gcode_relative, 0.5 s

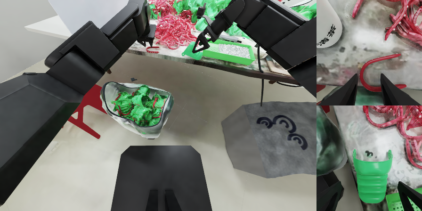R 709 -182 52, 26 40 -88, 83 -56 -1, 88. L 773 77 30, 43 -10 -90, -20 -98 2, 35. Base. Camera 222 24 290, 51 -1 -86, 0 -100 1

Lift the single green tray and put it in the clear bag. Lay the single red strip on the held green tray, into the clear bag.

T1 G91 G1 X-0.4 Y-3.9 Z-1.2 A-0.6 B0.4 C-0.2 S88.4
T2 G91 G1 X0.9 Y8.5 Z2.5 A0.8 B-0.4 C0.3 S35.7
